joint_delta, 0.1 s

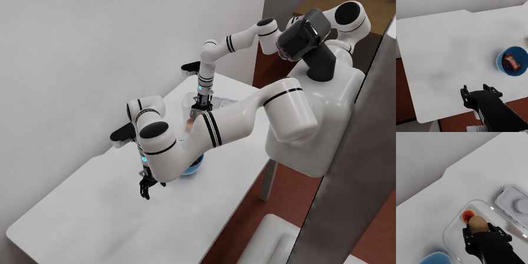R joints 72 107 38 21 82 -61 -128, 442 -144 75, 9 2 -100, -48 -87 -6, 60. L joints -44 -68 -44 -83 -80 71 153, 322 300 153, -1 0 -100, -16 -99 0, 62. Camera -136 744 1006, 40 -60 -70, -83 -56 0

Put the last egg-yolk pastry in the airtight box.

R497485501522498492507502 L500500500500500500500501
